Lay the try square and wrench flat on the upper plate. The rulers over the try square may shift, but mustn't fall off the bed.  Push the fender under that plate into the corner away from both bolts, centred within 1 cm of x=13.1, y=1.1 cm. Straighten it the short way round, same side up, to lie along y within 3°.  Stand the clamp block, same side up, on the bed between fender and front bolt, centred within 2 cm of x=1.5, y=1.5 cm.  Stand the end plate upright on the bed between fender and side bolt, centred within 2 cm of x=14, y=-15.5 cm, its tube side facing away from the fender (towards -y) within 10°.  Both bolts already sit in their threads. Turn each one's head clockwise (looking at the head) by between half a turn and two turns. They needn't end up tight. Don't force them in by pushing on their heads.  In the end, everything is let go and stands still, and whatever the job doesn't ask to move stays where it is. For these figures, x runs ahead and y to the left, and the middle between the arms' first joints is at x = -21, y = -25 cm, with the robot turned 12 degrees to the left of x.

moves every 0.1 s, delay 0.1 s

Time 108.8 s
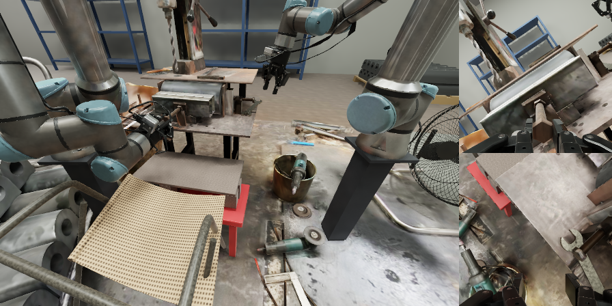C534 R544563465482598502438488578054 L437573415519500598576563485026

R495557581503467505500 L500500500525500617500
R488551578504464506500 L500500500526500619500
R485547571504465506500 L500500500526500622500
R487537556503471505500 L499500501527500625500
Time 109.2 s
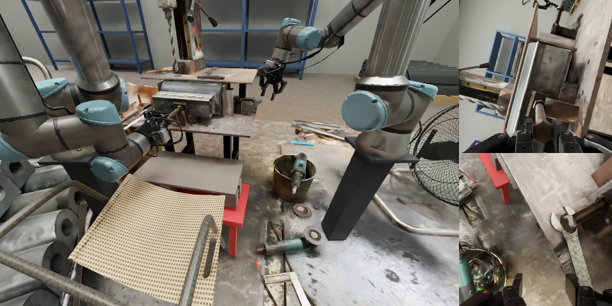C534 R544576483479598499423484561054 L437573415519500598516599497026

R489529542502478504500 L499500501528500628500
R493519527501486503500 L499500501526500621500
R496512516501492502500 L499500501525500615500
R498507509500496501500 L499500501522500602500
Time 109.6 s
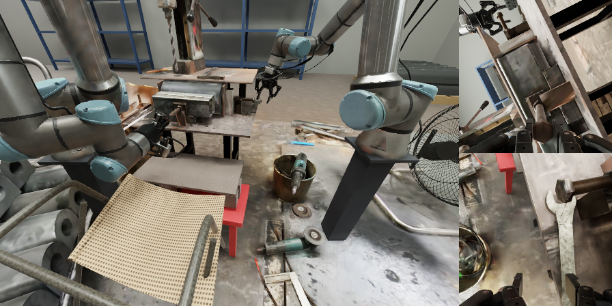C534 R541583495475597496412479543054 L437573415519500598441580512026

R499504505 L499500501519500588500
R499503503 L499499501515500568500
R500502502 L499499501511500548500
L500499501506500529521
